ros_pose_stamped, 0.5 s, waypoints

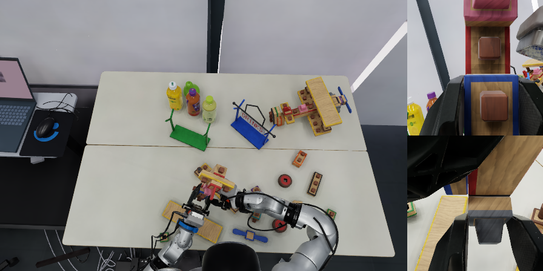R 263 46 153, 24 88 -42, 95 -30 -10, 31. L 263 59 229, 83 -39 39, -31 -91 -27, 31. Camera 41 49 1048, 44 2 -90, 2 -100 -2
right_pose: {position: {x: 0.2629, y: 0.0463, z: 0.1533}, orientation: {x: -0.695, y: -0.475, z: -0.410, w: 0.351}}
right_gripper: {position: 0.0307}
left_pose: {position: {x: 0.2630, y: 0.0593, z: 0.2290}, orientation: {x: 0.516, y: -0.199, z: 0.831, w: 0.062}}
left_gripper: {position: 0.0313}

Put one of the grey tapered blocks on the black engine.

right_pose: {position: {x: 0.2641, y: 0.0485, z: 0.1550}, orientation: {x: -0.695, y: -0.471, z: -0.416, w: 0.350}}
right_gripper: {position: 0.0167}
left_pose: {position: {x: 0.2638, y: 0.0609, z: 0.2301}, orientation: {x: 0.514, y: -0.203, z: 0.831, w: 0.058}}
left_gripper: {position: 0.0167}
